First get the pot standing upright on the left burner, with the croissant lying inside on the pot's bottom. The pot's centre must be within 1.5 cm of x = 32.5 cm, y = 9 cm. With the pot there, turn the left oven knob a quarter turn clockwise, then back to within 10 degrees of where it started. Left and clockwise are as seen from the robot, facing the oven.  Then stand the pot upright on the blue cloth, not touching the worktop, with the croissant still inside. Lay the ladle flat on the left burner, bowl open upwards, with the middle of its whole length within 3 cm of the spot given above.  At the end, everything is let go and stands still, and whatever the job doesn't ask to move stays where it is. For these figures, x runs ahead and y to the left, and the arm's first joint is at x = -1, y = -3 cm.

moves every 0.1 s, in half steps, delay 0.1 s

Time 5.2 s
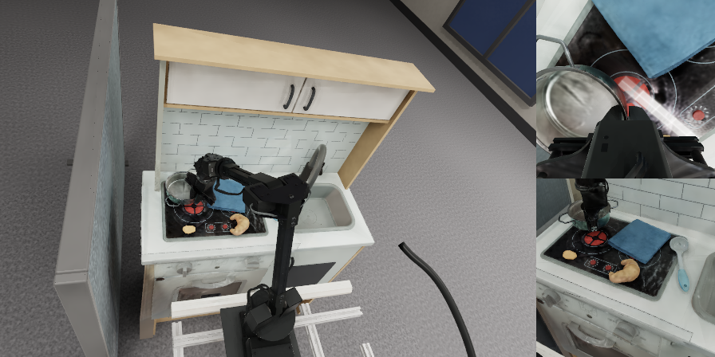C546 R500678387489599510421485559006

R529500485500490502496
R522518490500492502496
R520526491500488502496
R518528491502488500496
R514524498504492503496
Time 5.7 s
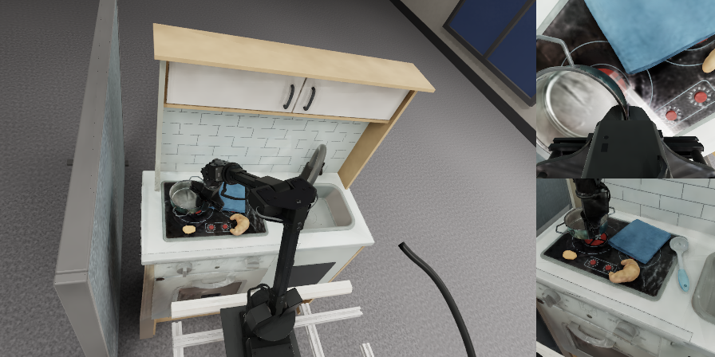C546 R505679383489599506413488548006

R510518500
R506518503
R504520503
R504524503
R504526503
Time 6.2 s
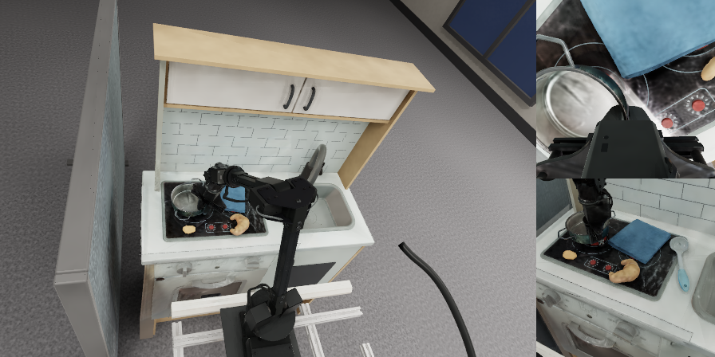C546 R506681382488599507412487545005

R504524503
R504516503502500500526
R504508501502500500526
R502506502502500500518
R502508502
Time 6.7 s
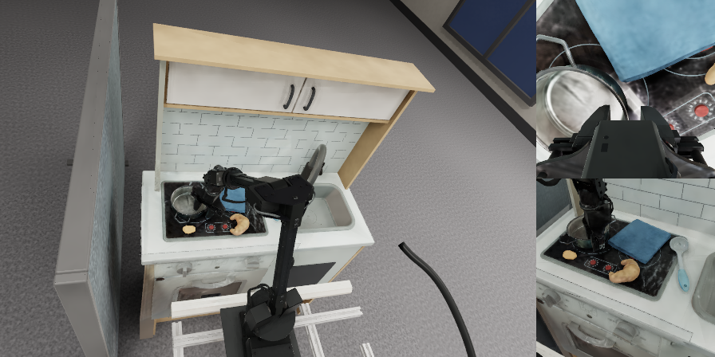C546 R506684382488599506412487545027

R504508503
R502508502
R502508500
R502506500
R502506500
R502504500
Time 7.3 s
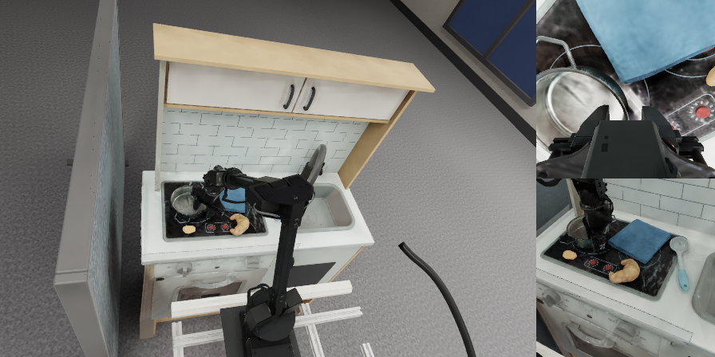C546 R506684383488599507412486545029

hold
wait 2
R500454502
R500408502
R529422499500490498515
R558458494501480496515
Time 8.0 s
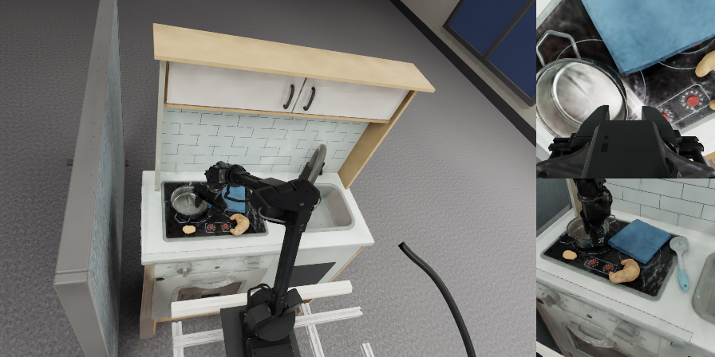C546 R507677382488599508411486543033

R561486488495484493508
R566496481491484490500
R566498479493478491500
R565498478493482491500
R541496485493492493500
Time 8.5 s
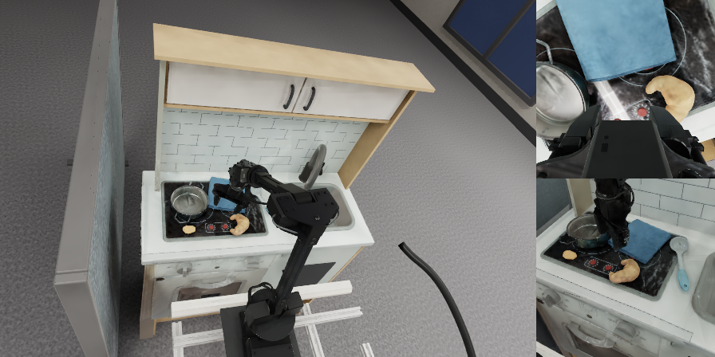C546 R522674382492599508404490526044

R529502487495492495500
R531508485493488495500
R531510487493492495500
R526506492497494495500
R520506491496494497500
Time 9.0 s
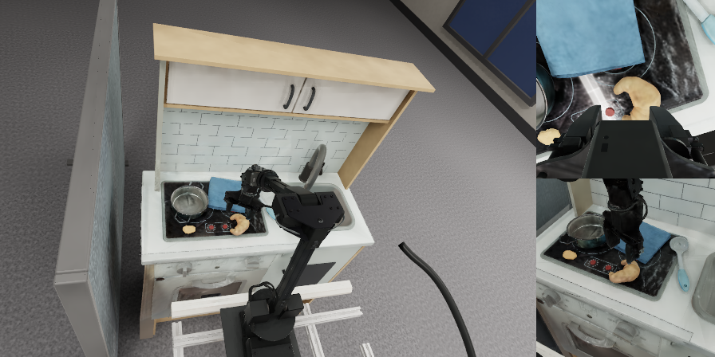C546 R529675380496600505402495518044

R518506491496494497500
R517504495496496497500
R515504494498496498500
R515504496498494498500
R512502498
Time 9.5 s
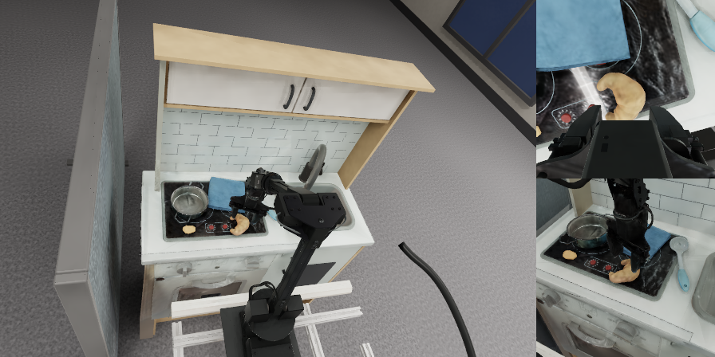C546 R533677378498600502401497513044

R506498501
hold
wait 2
R502522502500488498500
R500546500502478498500
R501550496498486500500
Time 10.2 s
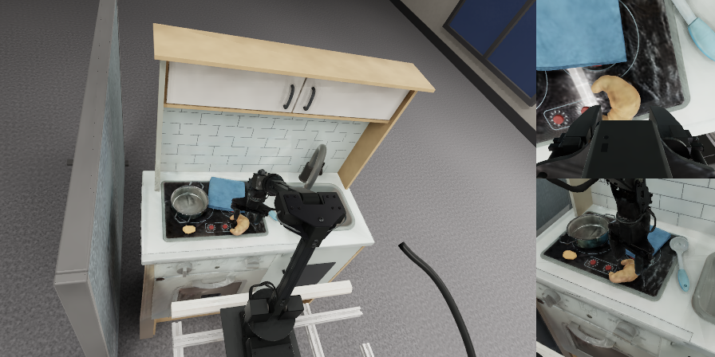C546 R534678378498600503400498509044

R501538496
R498518500498500500465
R498508498498500500465
R498502500500500500476
R498502500500500500478
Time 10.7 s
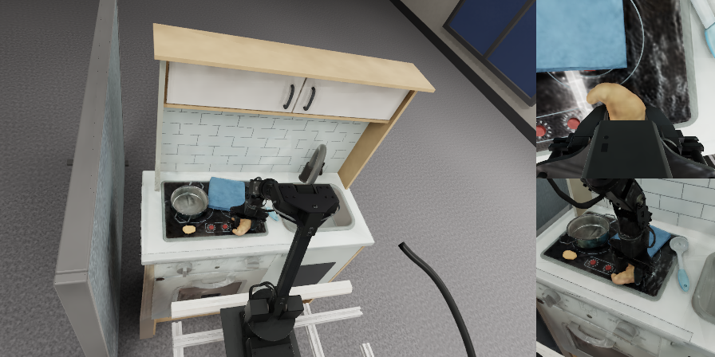C546 R535686378499600502400499501032

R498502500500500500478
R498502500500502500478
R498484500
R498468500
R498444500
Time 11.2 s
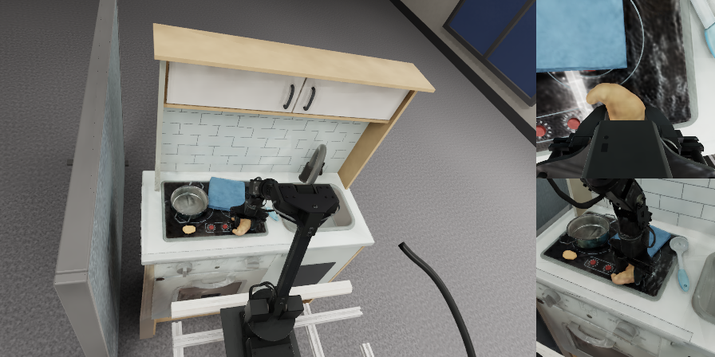C546 R535685378499600503400499501032

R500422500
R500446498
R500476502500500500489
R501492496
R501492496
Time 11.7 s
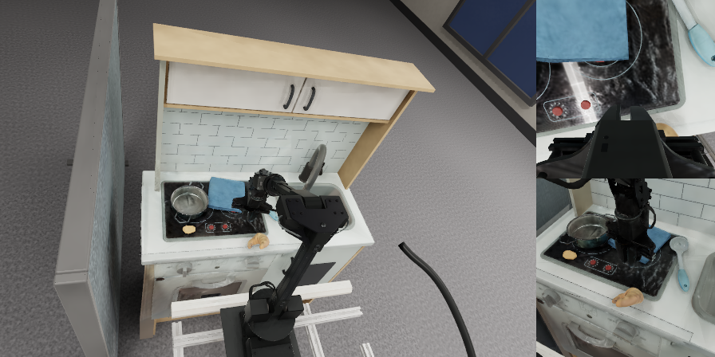C546 R535676378499600505400498501009

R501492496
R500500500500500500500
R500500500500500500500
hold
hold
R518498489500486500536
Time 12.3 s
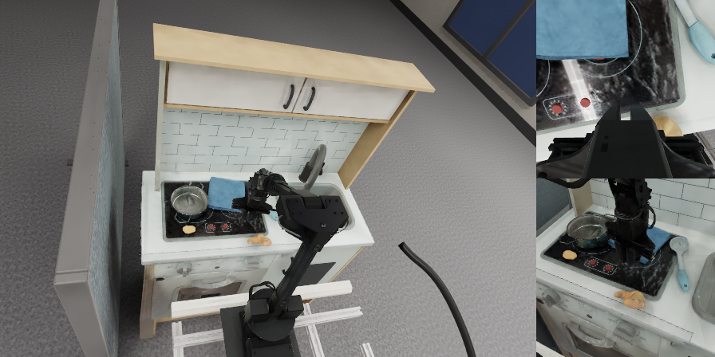C546 R535676377499600503400499501009

R536498478498470500536
R542496477500472500522
R537498476500478500500
R530498481500482500500
R518500489500492500500
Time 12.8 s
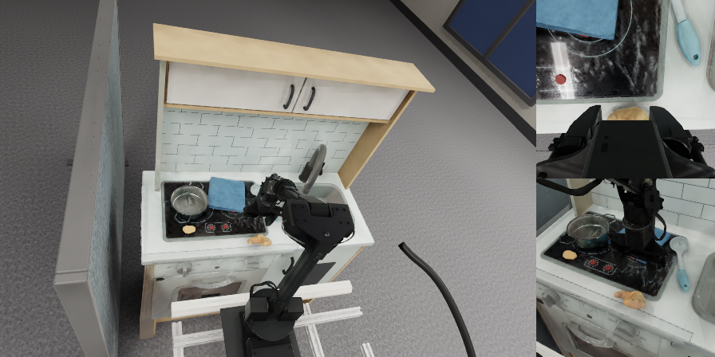C546 R542675374500600503402501478044

R514500490500494500500
R514500488500488500500
R516500489500490500500
R514500488500492502500
R514498490500490502500
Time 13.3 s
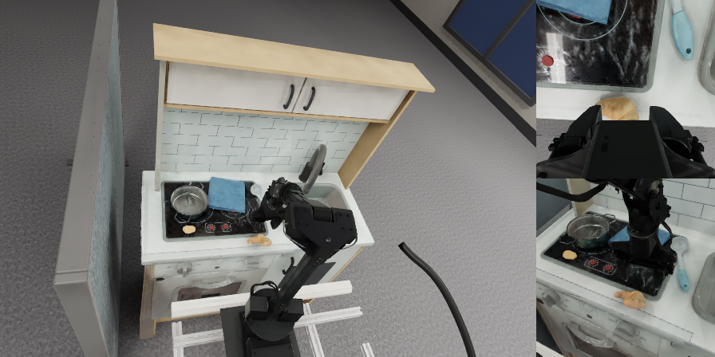C546 R546675372501600502405501469044

R514500490500492500500
R512500492502494500500
R505500493
R503500496
hold
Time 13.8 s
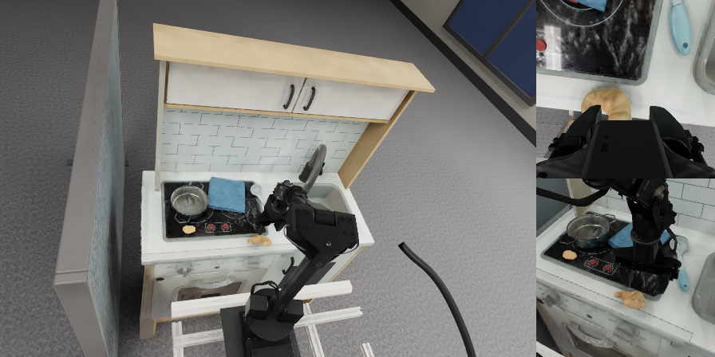C546 R549675370501600502407501464044

hold
R469496491500496500500
R442494482500492500500
R440492484500490500500
R438494481500488500500
R431492476500490500500
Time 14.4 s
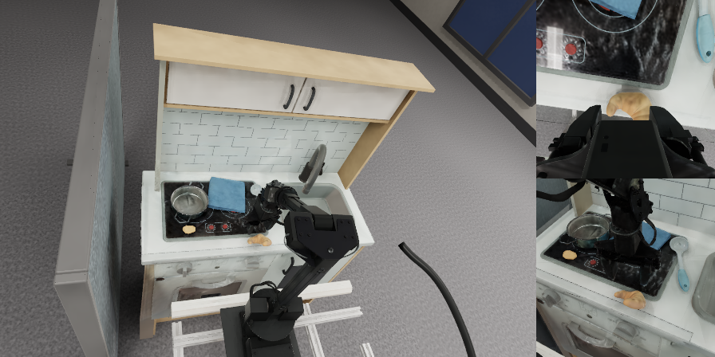C546 R540674368500600503408501461044

R429492474498488500500
R431494466498486502500
R436496459498486500500
R438494457498488500500
R442496450496486499500
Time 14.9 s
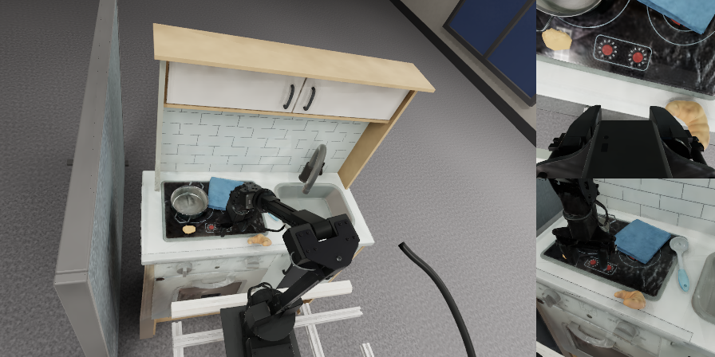C546 R523672362497600505411500454044

R445496444496486497500
R449498445496488497500
R455498442498486498500
R462498437498486498500
R466496439498486498500
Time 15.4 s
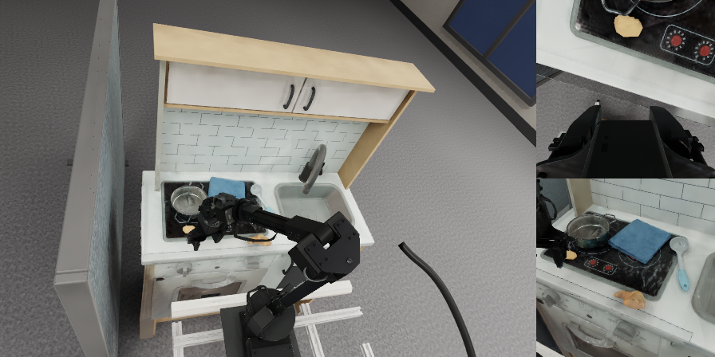C546 R509671350495600503415498447044

R479498458498490498500
R488500463499492496500
R492500464499494496500
R492498464498494498500
R495500471498494498500
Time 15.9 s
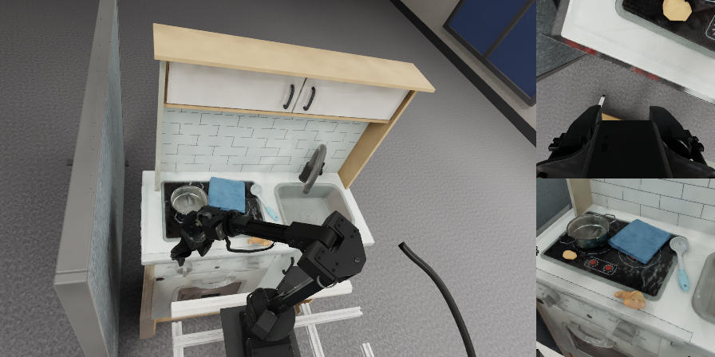C546 R503671341495600503418497442044

R498500475499496496500
R498500477
R499500480499496496500
R499500482499494496500
R499500482
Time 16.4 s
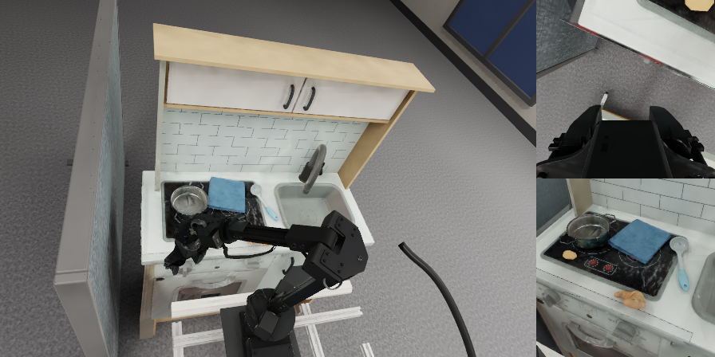C546 R500671336495600502420497440044

R501500484
R502500490
R505500495
R505500495
R505500495
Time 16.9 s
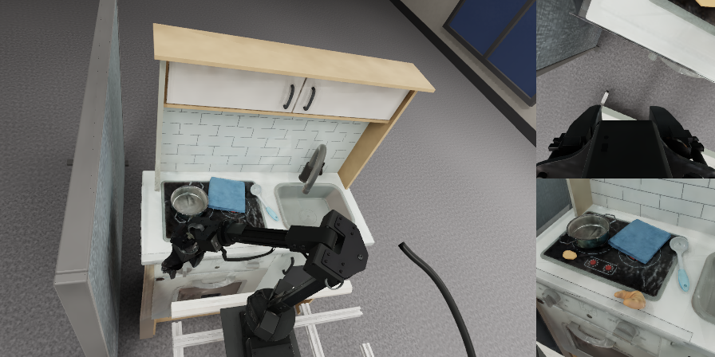C546 R500671334495600502421497439044

R507500497
R504500499
hold
hold
R523490506500516500506
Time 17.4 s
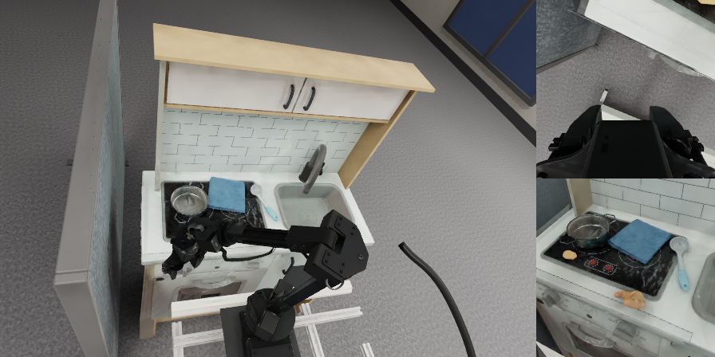C546 R500671333496600501421498439044

R545482512500532500506
R554476517500536502500
R555476522500540502500
R550478519502540502500
R542480515502534502500
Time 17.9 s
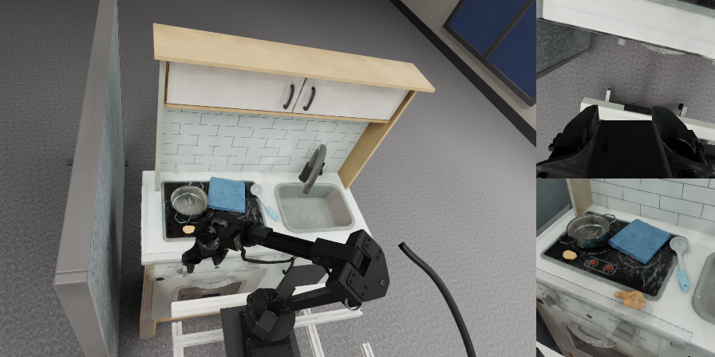C546 R510667335497600501410498457049

R536484512500526500500
R521490510500516500500
R517494509500514502500
R519494507500514500500
R519494507500514500500
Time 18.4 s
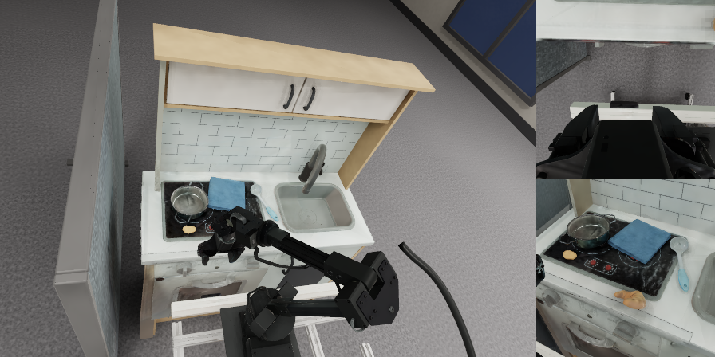C546 R518663338497600502403497477049

R515494507500512500500
R515494507500512500500
R515494505502512500500
R515494505502512500500
R511496504500508500500
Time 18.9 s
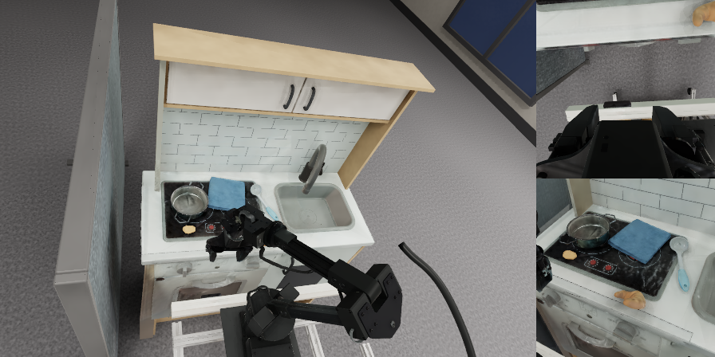C546 R521662339497600503401497485049

R506498503
hold
hold
hold
R523508522500500502460
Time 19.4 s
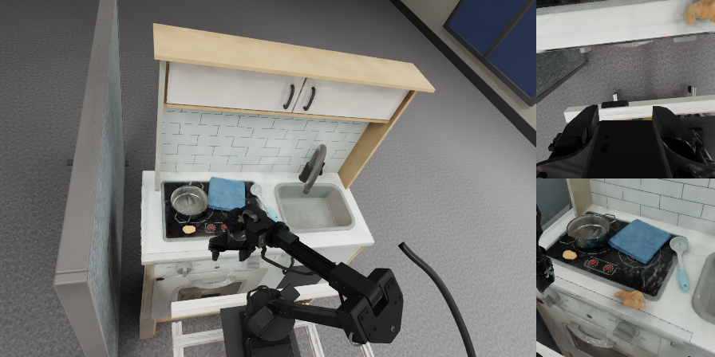C546 R522661340497600503401497488049

R544516542500498500460
R545520544500504500471
R543522546500504502490
R546524552
R549526557504504503500
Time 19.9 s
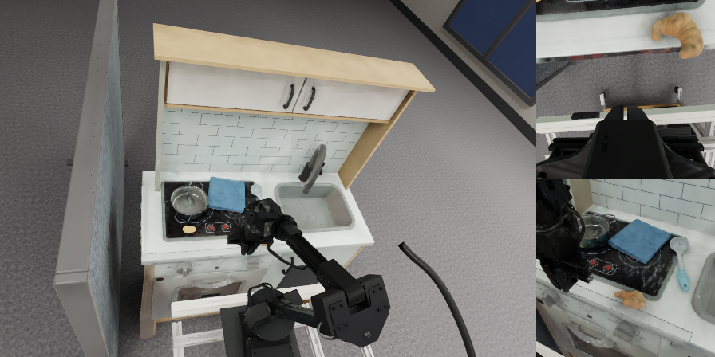C546 R534665347501600500401501485003

R529516542506504503500
R529514542504504503500
R540518553506498503500
R550522563508502503500
R533514546508504501500
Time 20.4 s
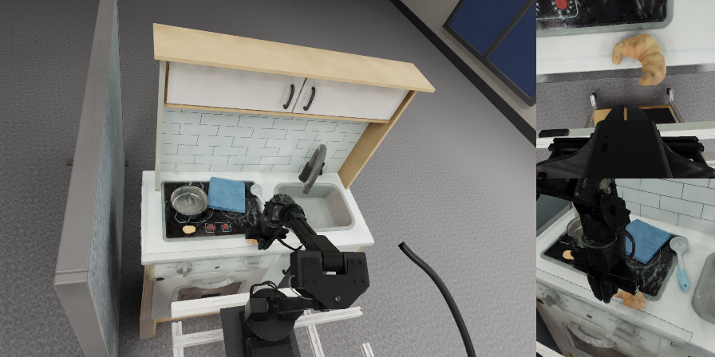C546 R544670355501600497401500484002

R533516546506504501500
R541520558508498501500
R550526563508500501500
R533518544508502501500
R521526530506502499500
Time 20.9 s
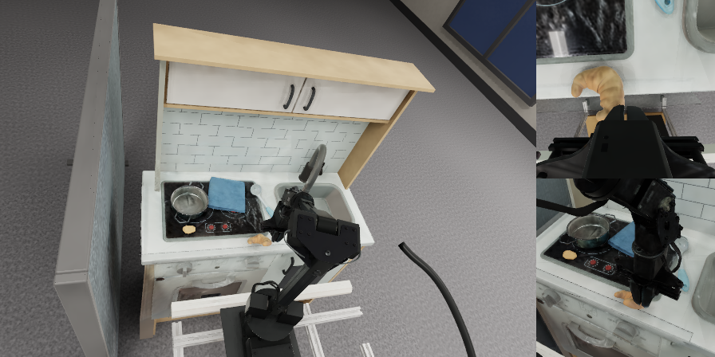C546 R553674364500600496401500483002

R515534529508500499500
R514538527506498499500
R512530524506500499500
R510524524508500499500
R508518522508500499500
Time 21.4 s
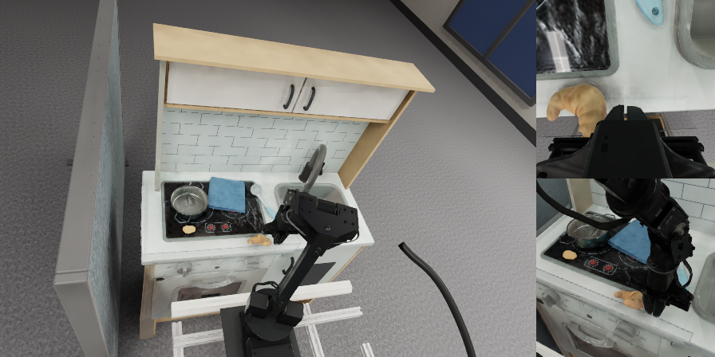C546 R556682367500600496401500483002

R507516519508500499500
R505516519508500499500
R507516519508500499500
R507516519508500499500
R505512519508500499500
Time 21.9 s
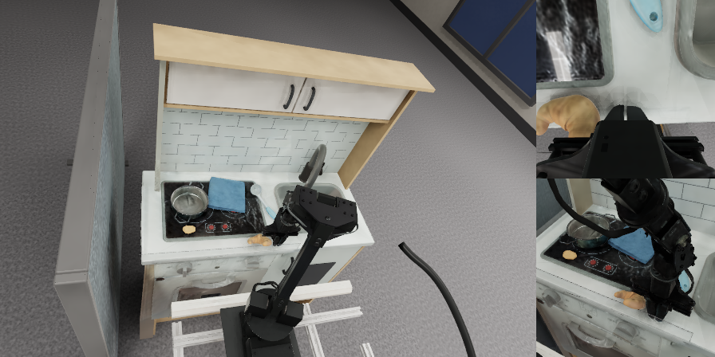C546 R557686368500600496402500483002

R505506517508500499500
R503504517508500499500
R505502517508500499500
R505500517508500499500
R503500517508500499500
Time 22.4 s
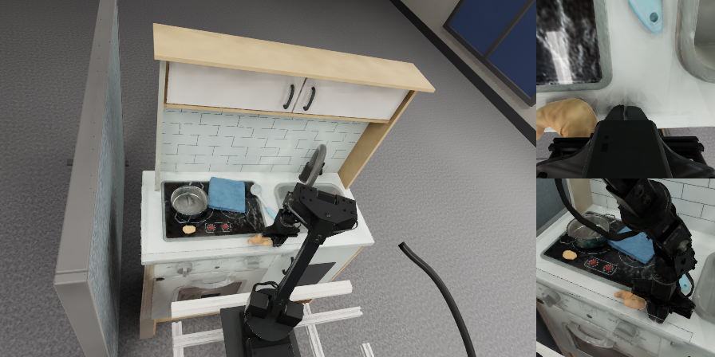C546 R557687368500600496402499482002

R503502517508500499500
R502500512
R501500506
hold
hold
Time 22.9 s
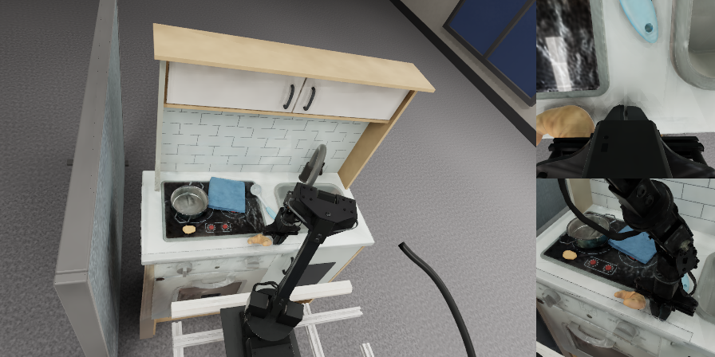C546 R558687370500600499402500482002

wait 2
R494500499
R490498498
R484498497
R482496497
R483498495
R483498495
R483498495
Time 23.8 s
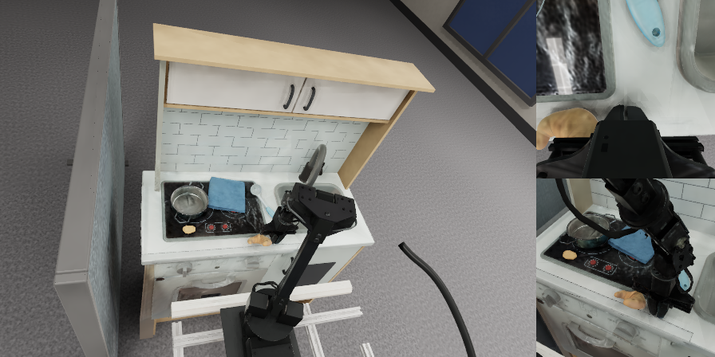C546 R556687371500600500402500482002

R480498497
R481498493
R481498491
R479500490
R481500491
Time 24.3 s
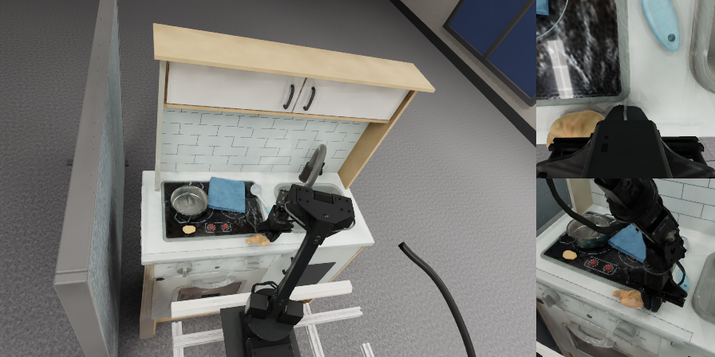C546 R552687371500600501402500482002

R479500490
R482500489
R480500488
R485500491
R487500492
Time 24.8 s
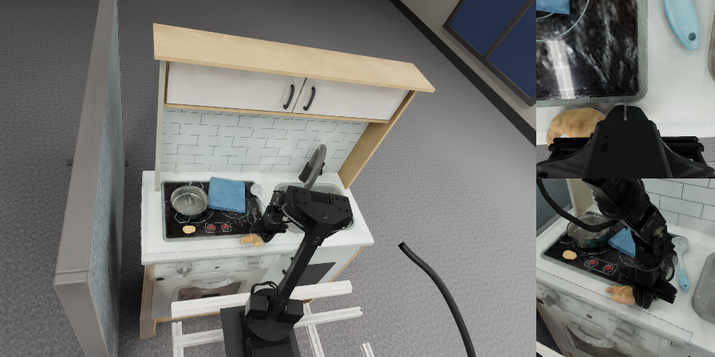C546 R549687370500600501402500482002

R483500491
R481500491
R481500491
R481500491
R479498490
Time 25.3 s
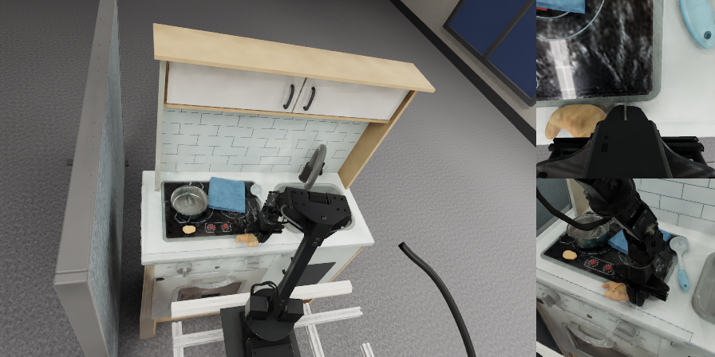C546 R546687369500600501401500483002

R479500492500498500505
R479500492500498500505
R481500491
R479500490
R487500494
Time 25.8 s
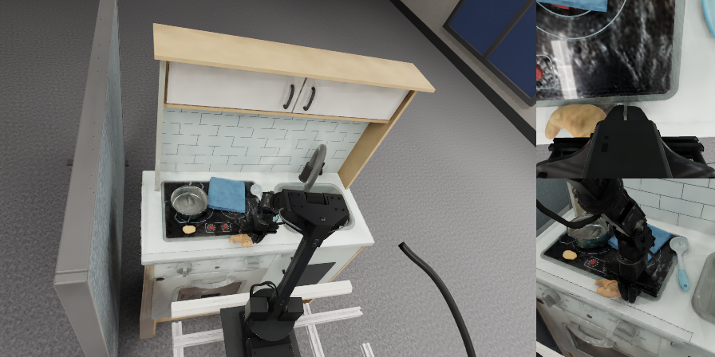C546 R542687368500600501401500483002

R485498493
R483500491
R481500491
R481500493
R479500492
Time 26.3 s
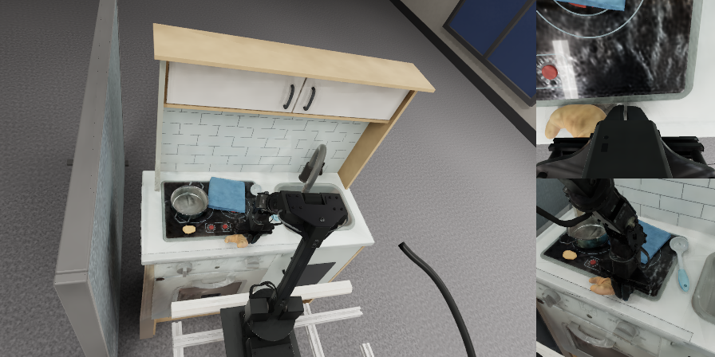C546 R539687368499600501401499483003

R479500492
R500500500500500500500
R500500500
hold
R497500495
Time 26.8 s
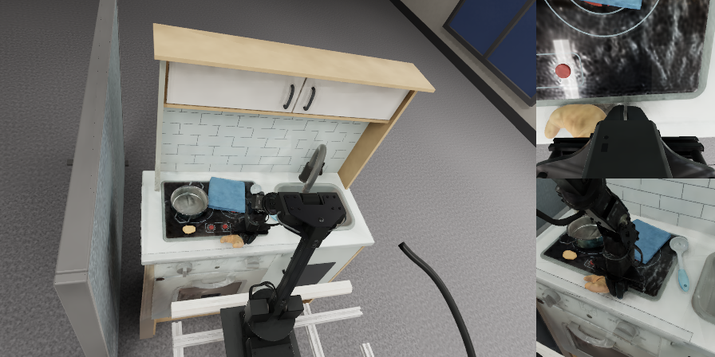C546 R537687367499600500402499483003

R502486500490498500500
R507470505480494501500
R505466505469492501500
R504472501462492500500
R498476498458490499538
R494478497458488499538
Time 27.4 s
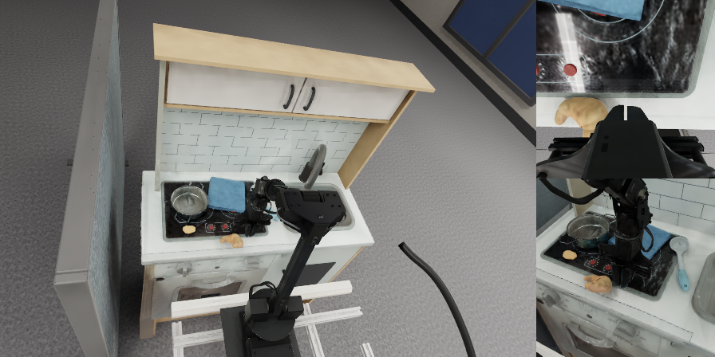C546 R537681370499598482403495478009

R489480494460488499524
R485484493458490499505
R483490491460490497500
R484496489466490498500
R484496487470490499500
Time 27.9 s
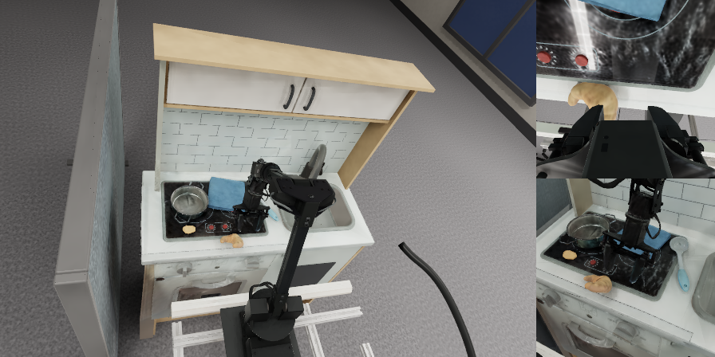C546 R535678370501590456404489475040

R482494487470490499500
R484496487470490499500
R484498487470490499500
R488496488478492500500
R493494491486496500500
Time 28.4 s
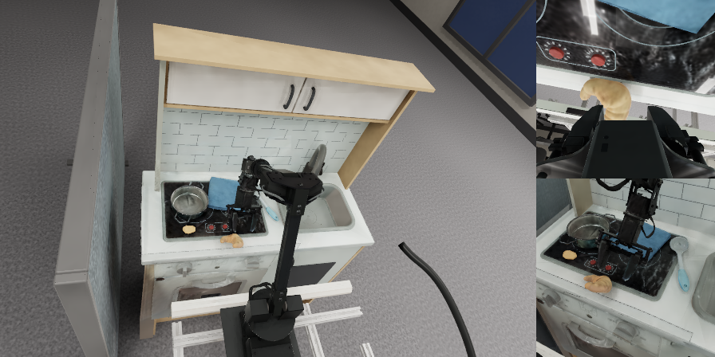C546 R532679369505577437406483472040

R497492491492498499500
R497492491494498499500
R498492489492498499500
R498492489492498499500
R497494493
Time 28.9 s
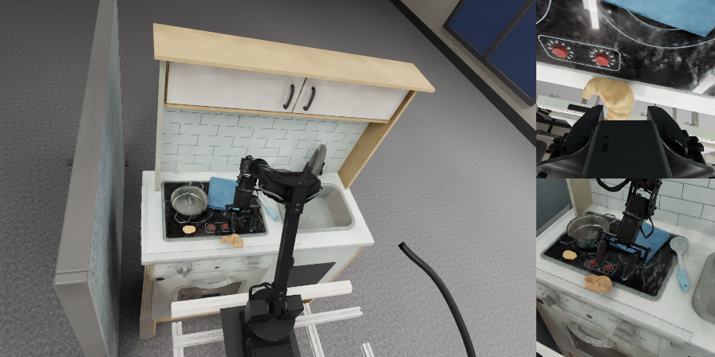C546 R531678369505576435406482471040

R499496496
hold
hold
hold
hold
